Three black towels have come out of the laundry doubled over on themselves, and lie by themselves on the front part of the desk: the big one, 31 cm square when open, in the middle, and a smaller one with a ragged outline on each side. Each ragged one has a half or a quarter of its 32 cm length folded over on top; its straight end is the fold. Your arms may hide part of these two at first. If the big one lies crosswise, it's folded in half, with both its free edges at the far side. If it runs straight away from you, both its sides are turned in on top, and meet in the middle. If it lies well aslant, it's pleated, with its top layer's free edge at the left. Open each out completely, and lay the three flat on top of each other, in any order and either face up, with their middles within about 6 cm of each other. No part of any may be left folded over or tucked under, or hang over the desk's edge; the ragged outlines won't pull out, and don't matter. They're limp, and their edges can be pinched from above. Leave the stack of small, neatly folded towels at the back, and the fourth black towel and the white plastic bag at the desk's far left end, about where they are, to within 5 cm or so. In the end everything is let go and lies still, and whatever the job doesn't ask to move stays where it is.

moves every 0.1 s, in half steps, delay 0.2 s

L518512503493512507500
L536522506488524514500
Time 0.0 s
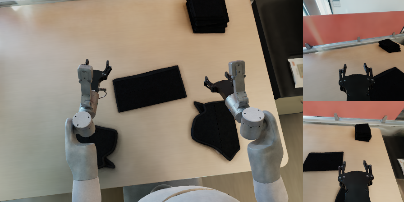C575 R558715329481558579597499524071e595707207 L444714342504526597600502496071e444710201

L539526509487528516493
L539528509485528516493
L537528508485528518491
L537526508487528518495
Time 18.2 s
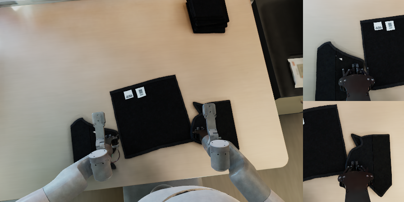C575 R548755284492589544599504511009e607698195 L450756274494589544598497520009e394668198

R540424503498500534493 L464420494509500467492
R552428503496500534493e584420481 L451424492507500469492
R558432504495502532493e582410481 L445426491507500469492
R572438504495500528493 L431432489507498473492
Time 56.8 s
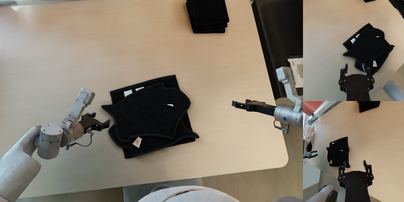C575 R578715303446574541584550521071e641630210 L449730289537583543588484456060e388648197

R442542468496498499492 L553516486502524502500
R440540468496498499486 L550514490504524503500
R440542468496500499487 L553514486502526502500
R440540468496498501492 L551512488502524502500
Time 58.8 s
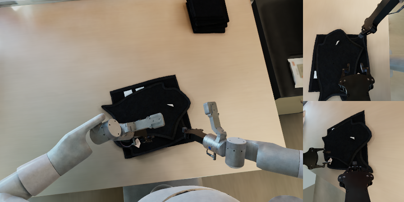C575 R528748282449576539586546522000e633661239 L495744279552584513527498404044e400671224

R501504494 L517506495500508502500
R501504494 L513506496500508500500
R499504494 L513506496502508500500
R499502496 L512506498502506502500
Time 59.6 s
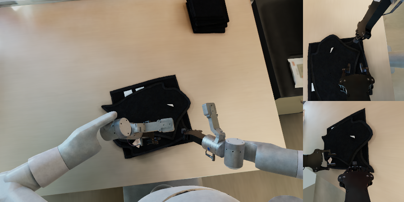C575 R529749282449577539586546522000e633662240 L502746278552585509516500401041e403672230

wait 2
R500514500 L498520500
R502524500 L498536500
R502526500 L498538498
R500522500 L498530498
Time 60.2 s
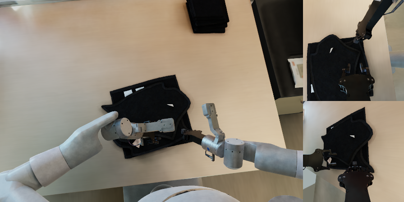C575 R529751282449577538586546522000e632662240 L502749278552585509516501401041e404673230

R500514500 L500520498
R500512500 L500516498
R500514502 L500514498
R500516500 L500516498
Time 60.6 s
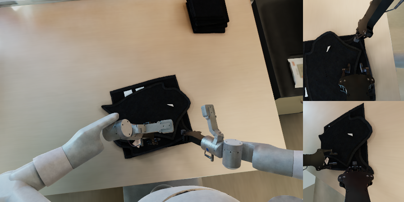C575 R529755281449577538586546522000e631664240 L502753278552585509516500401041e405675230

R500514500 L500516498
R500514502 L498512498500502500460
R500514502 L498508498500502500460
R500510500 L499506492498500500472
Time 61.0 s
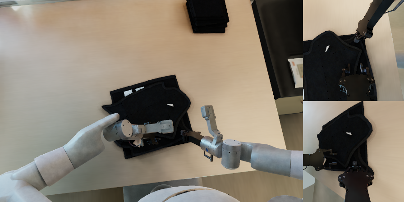C575 R529757281449577538586546522000e631665241 L502755279552585510515502401028e405676230

R502506498 L496506497500498502491
R502506498 L496504497498500500492
R502506498 L496502497498500500492
R504504499
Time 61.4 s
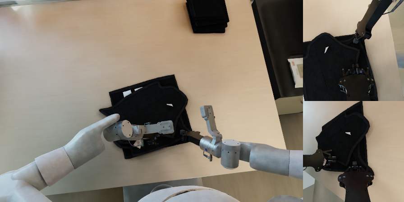C575 R528758282449576539586547522000e630666241 L502756278553585509515501401009e405676230

R504504499
R504504499
R504504499
R504504499
R504504499
R504504499
R502502498
R502502498
R504504499 L500492500
R502506498 L500482498
R502504500 L506480491
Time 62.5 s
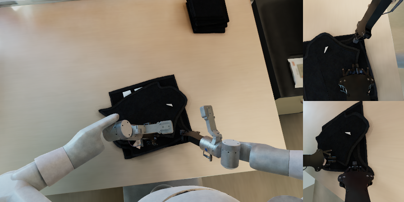C575 R528758282448576539586547522000e630666241 L502756277552585508515500401009e405675230

R502504500 L511482484
L512488488
L510494487
L511496486
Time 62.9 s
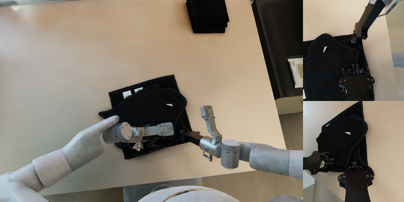C575 R528758282448576539586547522000e630666241 L502754275552585508515500401009e404675229

L511496484
L511496486
L510500487
L508504489
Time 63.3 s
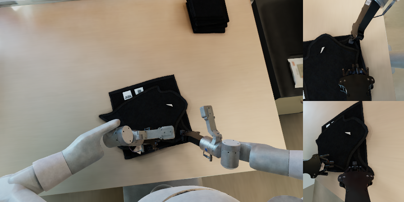C575 R528758282448576539586547522000e630666241 L503754272552585508516500401009e404675227

L508506489
L509502493
L509496497
L508494499
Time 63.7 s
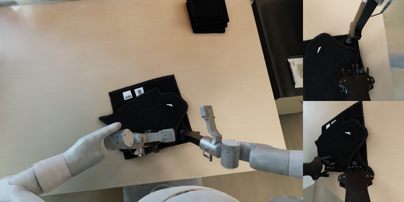C575 R528758282448576539586547522000e630666241 L503755270552585508516500401009e404676227

L508496499
L506496501
L506496501
L506496501
L506496501
L504498501
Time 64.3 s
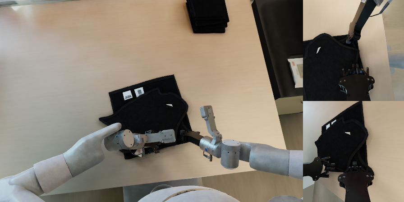C575 R528758282448576539586547522000e630666241 L504755270552585508515500401009e404676227

hold
hold
hold
hold
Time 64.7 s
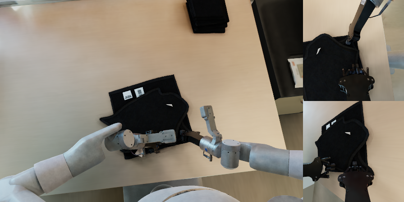C575 R528758282448576539586547522000e630666241 L504755269553585508515500401009e404676227

hold
L500500502500500500524
L500500502500500500524
L500500500500500500519
L499502496500500500505
L499502496
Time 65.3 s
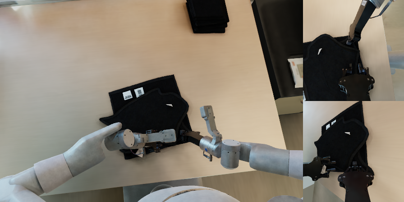C575 R528758282448576539586547522000e630666241 L504754270553585509515501401030e404676227

L499502496
hold
R504480501 L498490498
R506456501 L498478498
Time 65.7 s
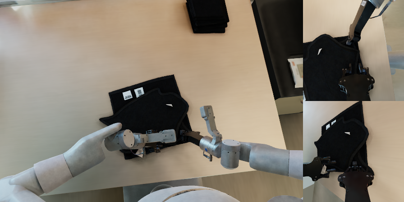C575 R528758282448576539586547522000e631665240 L504754270553584509515501401031e403676227

R514420511 L491436503
R515390521505500505500 L487398508
R541396535505500505514 L463398518
R560410542506500503512 L440412522
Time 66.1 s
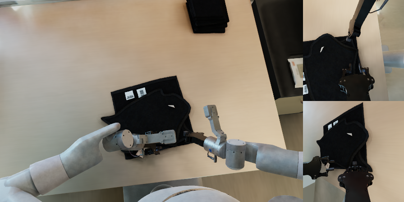C575 R532747280450578536586546521000e635658236 L503744268552585507515499401031e400671225

R564428545508502501529 L429440527504498501508
R554442541506502501521 L431460525504498501508
R549450536504500503513 L431470523504498501505
R548448538506500503523 L429472525504498501509
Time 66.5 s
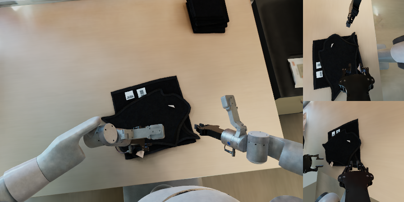C575 R545735286450578536586546521029e640644227 L490731270553585507515499401038e394661219

R553450537506502501521 L427476526504498501508
R551450537506500501513 L427478526504498501505
R551452537506500503522 L427478524502498502509
R551452537506500503520 L429478525502498502509
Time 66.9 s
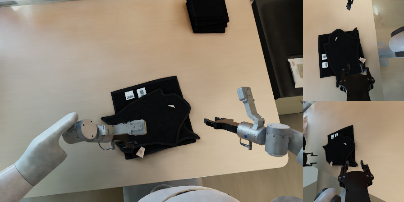C575 R557728290449578536586546521051e641636219 L476727273553585507515499401046e390653212

R551452537506500501513 L429476527504500501506
R528464527506500501500 L427476524504500501509
R503478517 L427476524504498501508
R489484508 L433478523504498501505
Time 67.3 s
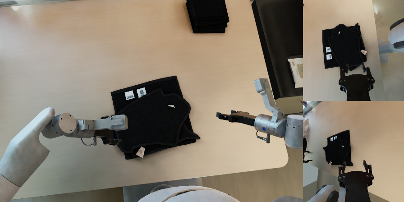C575 R568722295450578537587546520070e642632213 L462723276553585506514499401057e388649206

R489486508 L456484519
R489486508 L465486516504498501509
R489486508 L465486515504500501509
R489490504 L465486515502498500506
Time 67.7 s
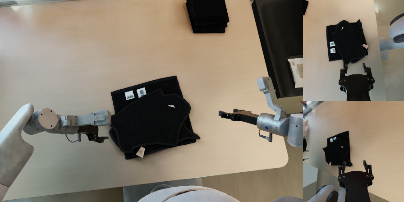C575 R567721296450578538586546521071e642632213 L452721278553585507514499401064e388646203

R494494501 L471488514
R496496501 L478488513
L482490511
L484490512
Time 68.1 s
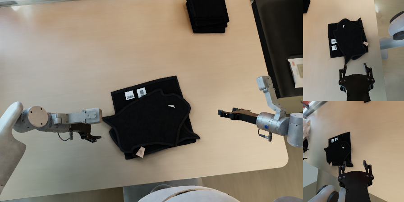C575 R566720296449577538586546522071e642632213 L446719279553585507515499401069e388645202

L484490510
L482490509
L484490510
L490492511
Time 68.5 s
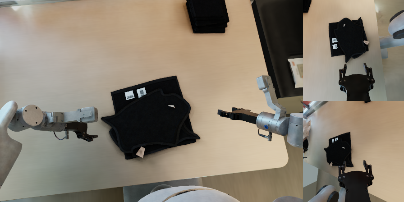C575 R566720296449577538586546522071e642632213 L443719280553585507515499401069e388645202

L494494509
L497494508
L499494506
L499494508
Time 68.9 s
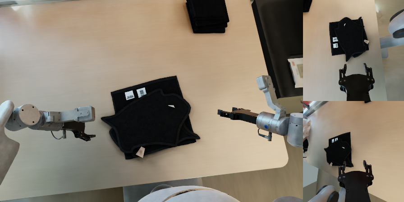C575 R566720296449577538586546522071e642632213 L442718280553585507515499401069e388645201

L499494508
L499496504
hold
hold
hold
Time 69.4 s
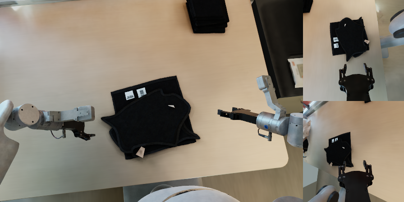C575 R566720296449577538586546522071e642632213 L442718281553585508515500401069e388645201

hold
hold
hold
hold
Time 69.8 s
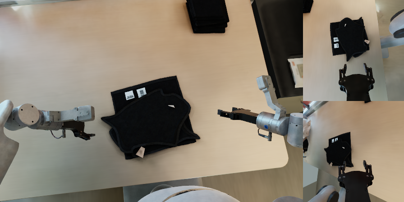C575 R566720296449577538586546522071e642632213 L442718281553585508515500401069e388645201

hold
hold
hold
hold
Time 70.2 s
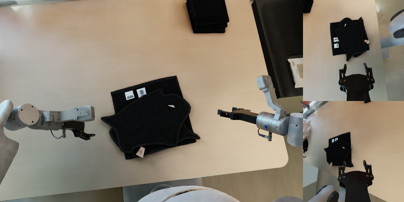C575 R566720296449577538586546522071e642632213 L442718281553585508515500401069e388645201

hold
hold
hold
hold
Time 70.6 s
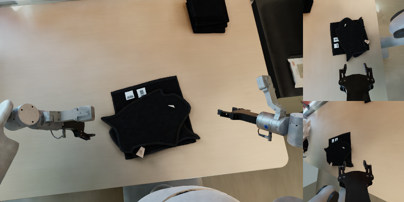C575 R566720296449577538586546522071e642632213 L442718281553585508515500401069e388645201

done
